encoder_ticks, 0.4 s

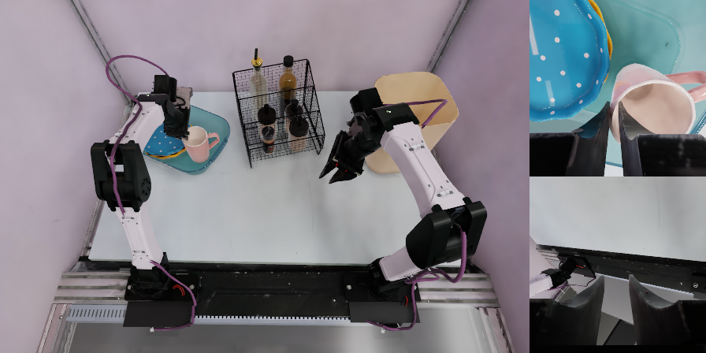R joints 14 85 85 -76 -22 37, 240 -155 220, 14 44 -89, -31 -83 -46, 26. L joints -2 117 98 -44 2 5, 468 283 107, 47 -6 -88, -14 -99 0, 7. Camera -198 -23 943, 52 4 -86, 1 -100 -4
2212,3017,3015,1188,1797,2464,26,2021,3377,3160,1547,2072,2100,7

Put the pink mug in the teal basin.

2212,3017,3015,1188,1797,2464,26,2021,3379,3167,1541,2074,2099,28
